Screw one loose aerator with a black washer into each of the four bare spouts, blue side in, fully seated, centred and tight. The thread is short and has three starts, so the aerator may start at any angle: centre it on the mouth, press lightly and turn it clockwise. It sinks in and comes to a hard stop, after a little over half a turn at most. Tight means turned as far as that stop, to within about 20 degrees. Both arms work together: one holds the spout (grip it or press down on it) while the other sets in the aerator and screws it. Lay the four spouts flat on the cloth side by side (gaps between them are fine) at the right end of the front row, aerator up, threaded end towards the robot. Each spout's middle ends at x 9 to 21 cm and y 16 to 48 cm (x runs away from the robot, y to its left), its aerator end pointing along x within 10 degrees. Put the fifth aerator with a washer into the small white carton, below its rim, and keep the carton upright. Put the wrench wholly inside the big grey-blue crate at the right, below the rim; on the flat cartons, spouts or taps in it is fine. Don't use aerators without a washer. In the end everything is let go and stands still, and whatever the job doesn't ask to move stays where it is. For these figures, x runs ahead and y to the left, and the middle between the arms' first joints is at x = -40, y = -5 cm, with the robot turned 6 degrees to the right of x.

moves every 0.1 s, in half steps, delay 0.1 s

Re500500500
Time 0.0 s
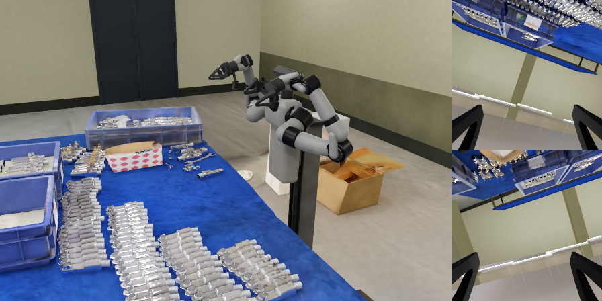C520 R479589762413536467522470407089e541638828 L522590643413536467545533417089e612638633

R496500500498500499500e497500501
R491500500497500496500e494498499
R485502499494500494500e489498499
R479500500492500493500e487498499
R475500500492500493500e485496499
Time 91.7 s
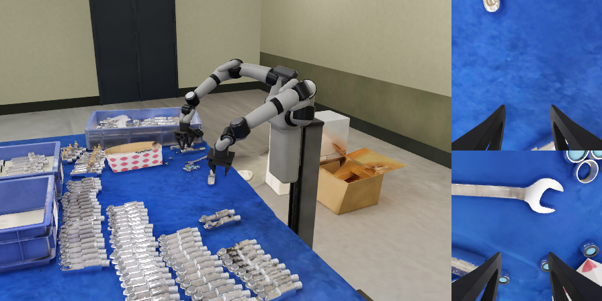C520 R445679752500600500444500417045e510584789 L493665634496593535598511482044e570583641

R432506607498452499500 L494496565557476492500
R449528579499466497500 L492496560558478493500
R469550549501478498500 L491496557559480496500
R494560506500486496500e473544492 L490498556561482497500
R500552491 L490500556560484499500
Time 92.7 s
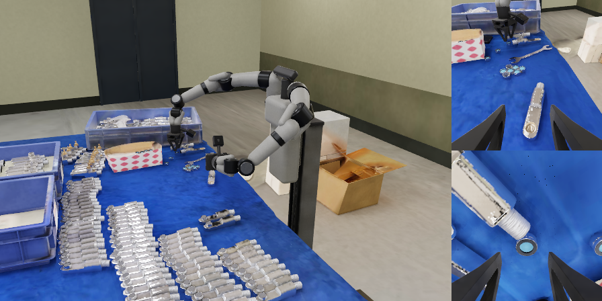C520 R432690773501600501474502403045e500599787 L485659662474517595597504525044e569603630

R497500496 L494502527529496502500
L498498517514500503500
L499496511505502503500
L500496509
L500496509
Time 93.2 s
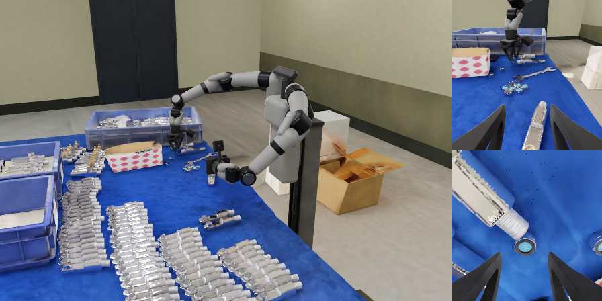C520 R432690773501600501474501403045e500599787 L484659665470501596596500530044e569609629

L500496509
L500496509
L499498506
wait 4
R500510500
R502520501
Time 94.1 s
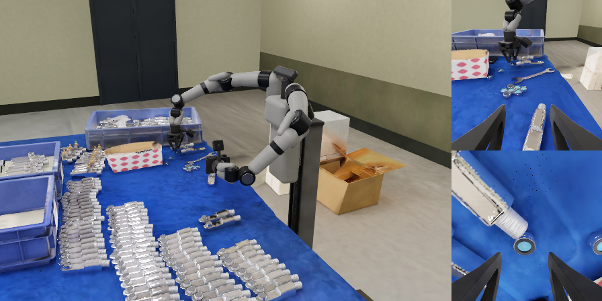C520 R431690773500600501474501403045e500599787 L484659666472500596596501528044e568610629

R502526501
R504530500
R503524499
R501520498
R500512500
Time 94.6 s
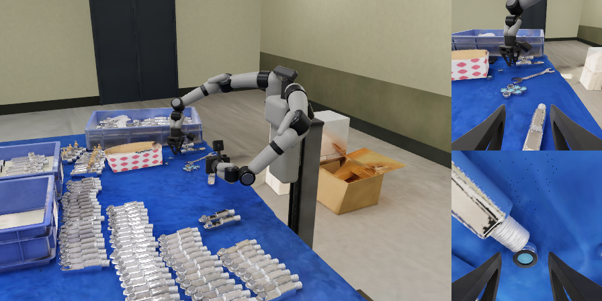C520 R432695773500600501474501404045e499601787 L484659666472500596596501528044e568610629

R500508500
R497502501500500500493
R497502501500500500493
R499502502500500500486
R501502503500500500486
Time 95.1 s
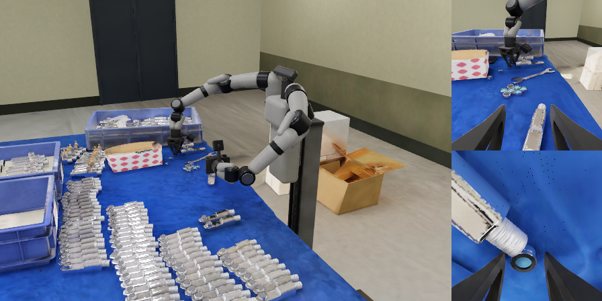C520 R431696773500600500474500404036e499602787 L484659666472500596596501528044e568610629

R501502503500498500486
R501502503500498500486
R502502501501500498487
R503502499501500498488
R503502499500500500493
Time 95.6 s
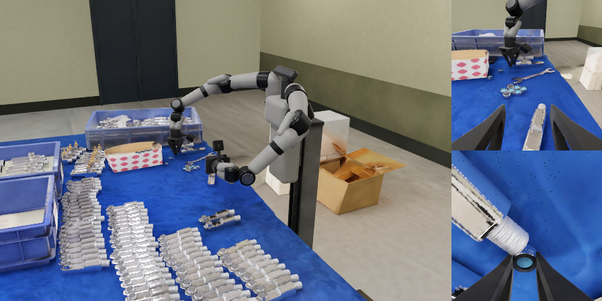C520 R431696773499600500474500403021e499602787 L484659666472500596596501528044e568610629

R502502501500500500493
R501500498500500500493
hold
hold
hold
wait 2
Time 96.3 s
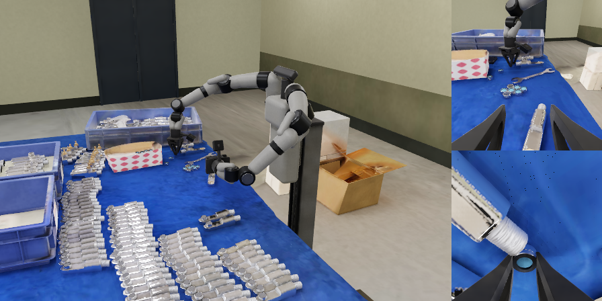C520 R431696773500600500474500403021e499601787 L484659666472500596596501528044e568610629

R500478500
R500458500
R501418494496498500490
R505390487490498501490
R524400447471494502490
R545424415455488503490
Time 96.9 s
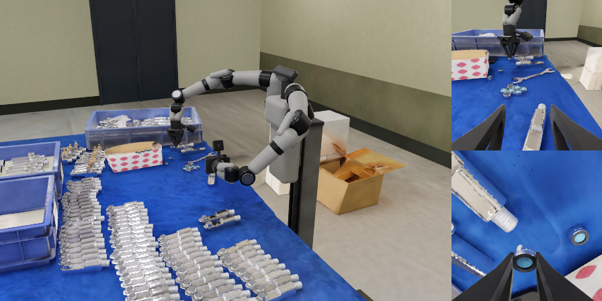C520 R433680768500600493476494403021e503595789 L484659666472500596596501528044e568610629

R560446399445484500490
R561452397444484499490
R560456396444486499490
R558458390443486500490e512512536
R557468388443484500490e503524531
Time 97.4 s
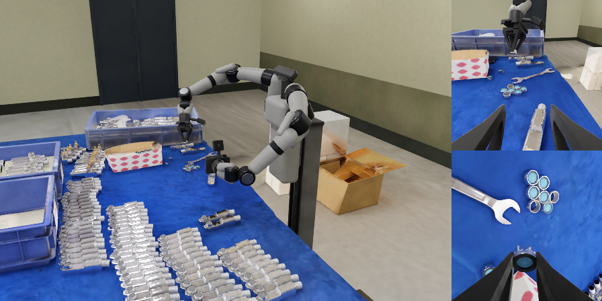C520 R448667739505585447488448416021e509591797 L484659666472500596596501528044e568610629

R561482394442486498490
R562492395442486498490
R561488390441484499490
R560486387441484499490 L498500512
R566492384441484499490e460590494 L495500522
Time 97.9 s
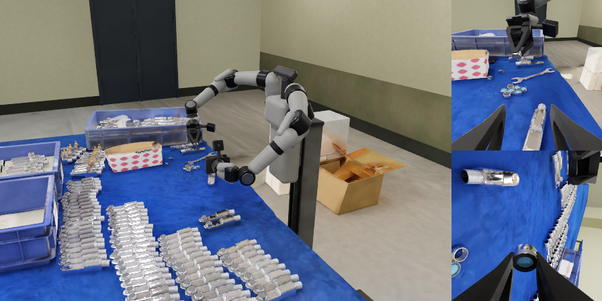C520 R464661710514546412497411454021e506601801 L484659666472500596596501528044e568610629

R566496388444484499490e462626499 L491498534
R562504400447484496490 L491502536
R548516429463488493490 L491500534
R536512447472492494490 L490500531
R516504475485496499490e502564492 L495500518
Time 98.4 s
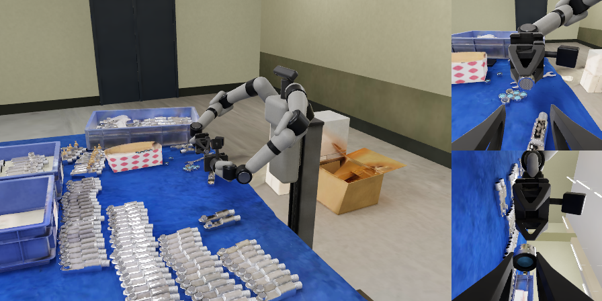C520 R478660685527505404500400495021e499628798 L482659673471499596596500529044e567610630

R504500493 L500500509
hold
hold
hold
hold
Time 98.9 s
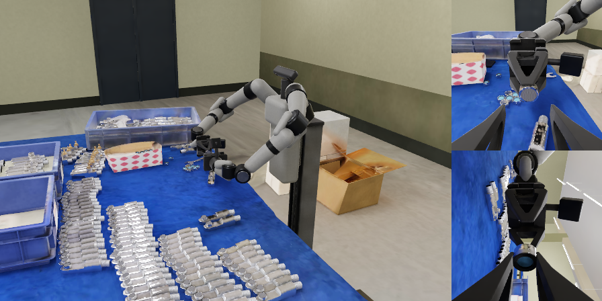C520 R479660682527500404499400500021e499635797 L482659675472499596596500528044e566610630

hold
hold
hold
L496500516
L493500533498498499500
L492500539
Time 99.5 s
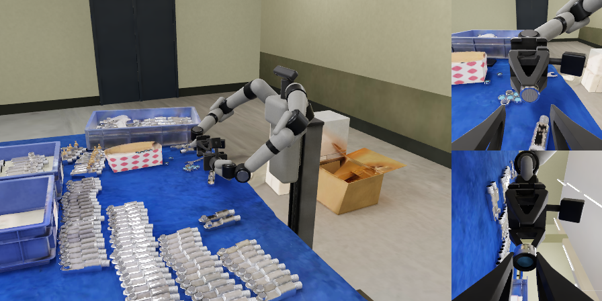C520 R479660683528500404500400500021e499635798 L481659677470500596596500530044e566610630

L491498536
L493500521
L498502512
L499502506500500500494
L500502504500500500494
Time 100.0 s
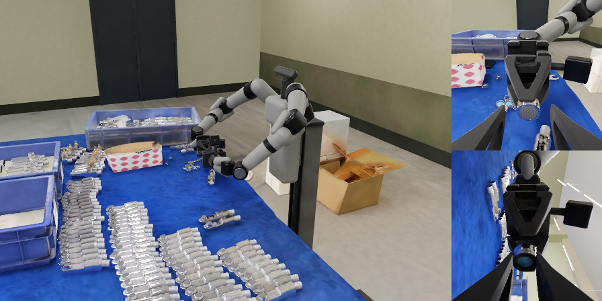C520 R479660683528500404500400500021e499635798 L480659682470500595595501530043e564609631

L500500504500500500489
L500500504500500500489
L501500503500502500489
L499500502500500500489
L500500500500500500489
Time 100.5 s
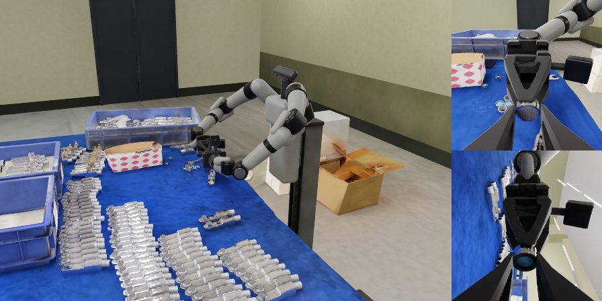C520 R479660683528500404500400500021e499635798 L480659683470500595595501530024e564609631

L500500500500500500489
L500500500500500500494
L500500500500500500494
L500500500500500500494
L500500500500500500505
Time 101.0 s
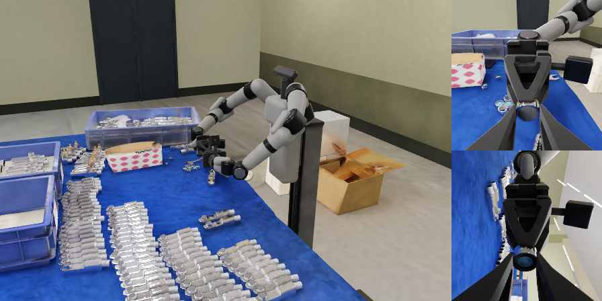C520 R479660683528500404500400500021e499635798 L480659683470500595595501530023e564609631

hold
hold
R500500500500500500522
R500500500500500500522
R500500500500500500516
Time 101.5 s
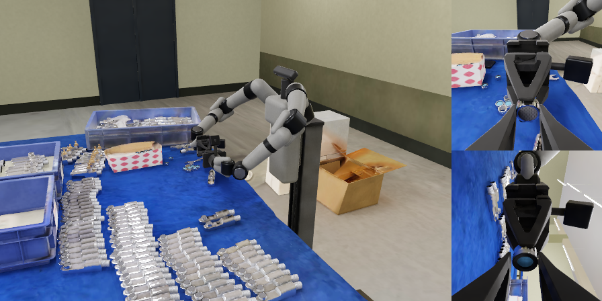C520 R479660683528500404500400500033e499635798 L480659683470500595595501530023e564609631

hold
hold
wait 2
R494500519
R489500537
R487510557508510482500 L499504497493496492500
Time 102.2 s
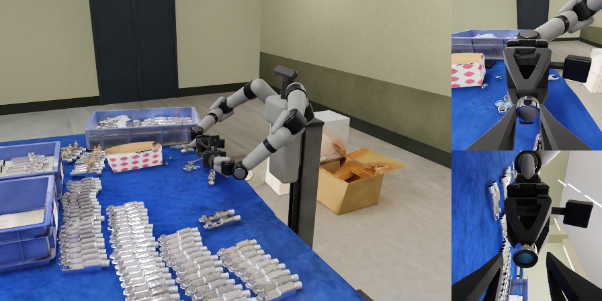C520 R478660685528501404501400499042e500634799 L480659683470500595595501530023e565608631

R497520564514516462500 L500508496485492485500
R506532556521520450500e537486557 L500508491472486476500
R503532540522524448500e538488551 L497510480465480469500
R509534533520526443500 L496508477458478465500
R512538532522524444500 L495508479454476463500
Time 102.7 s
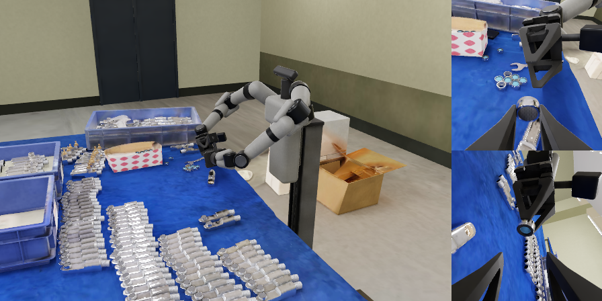C520 R477665697513507401464407489042e507629810 L480664682464527589591487540023e568598633

R508532532523524446500 L499508481452476462500
R507526529523524446500 L499508481452476462500
R510526528523524446500 L499510486455476462500
R509528530523524446500 L499512493456478460500
R509528530523524446500 L502514492456478460500
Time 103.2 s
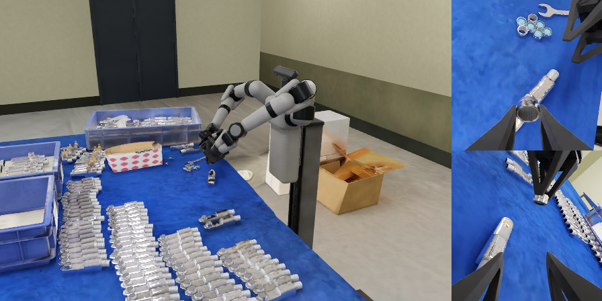C520 R480674705499524403421440486042e514620817 L481669677466573560572479566023e570582642

R509530530523524446500 L500514491456480460500
R511528529522524448500 L495510488457480462500
R511528529522524448500 L497514489457480462500
R511534513520520452500 L499526493462482465500
R510540499517518457500 L498532495465484469500
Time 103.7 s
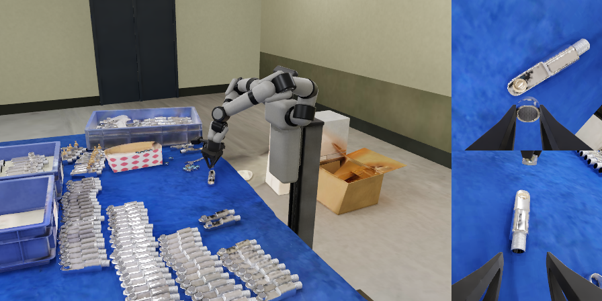C520 R482682712495545411401485498042e518612819 L482674673490597521551487585023e555578653

R511534476507510474500 L500542500480490482500
R508528461500502491500 L502554505493496492500
R503518474 L502534501
R501512494 L503514495
R497504501 L497500501
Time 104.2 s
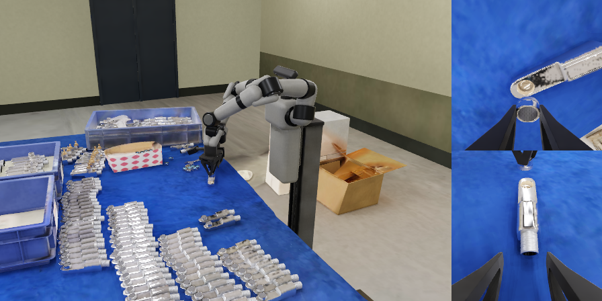C520 R484688707498549413400501502042e515617817 L483683673501600508544492589023e544582659

R497504501 L496498500
R497504501 L496498500
R498504504
R499502502
hold
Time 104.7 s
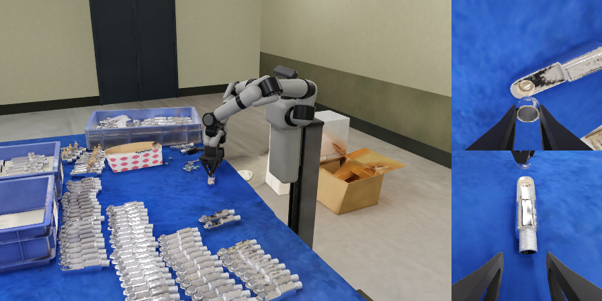C520 R484688707497550413400500503042e514617817 L483683673501600508544492590023e544582659

hold
R497510485500498500500 L498508499500500500490
R494518469500494500500 L497516501
R495516459 L497522501
R502514460 L501526503
R505510475498498499460 L502516501
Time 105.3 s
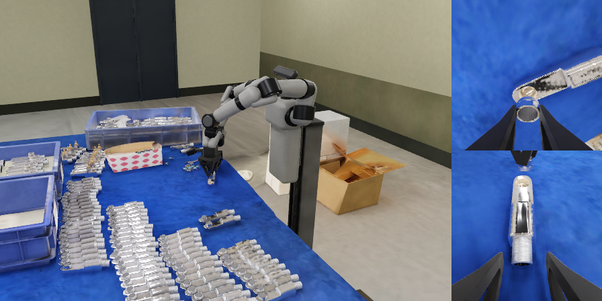C520 R482692702499550414400500501042e511621814 L481685673500600508544493590023e543583659

R501502489500500500460 L503508499
R498498499500500500474 L501504498
R497498501500500500481
R498498499500500500481 L501504498
R498498499500500500481 L503504499
L503502499
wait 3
L503508499500500500504
L504516497
